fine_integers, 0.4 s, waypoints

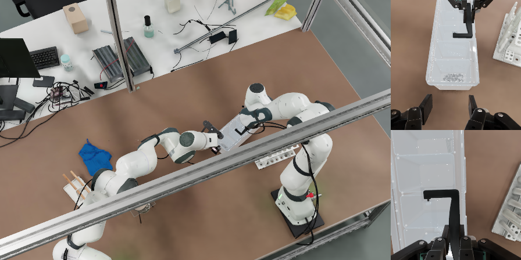R 414 -473 123, -2 3 -100, -93 -36 0, 17. L 370 -252 169, 20 -52 -83, -94 -35 0, 54. Camera -693 316 2366, 46 -20 -86, -40 -92 0
41400,-47327,12266,-25772,17700,470,1711,36972,-25177,16940,22392,-15518,6866,5440

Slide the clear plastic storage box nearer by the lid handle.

41361,-47298,12338,-25767,17688,489,3210,36966,-25175,16934,22396,-15508,6858,5402
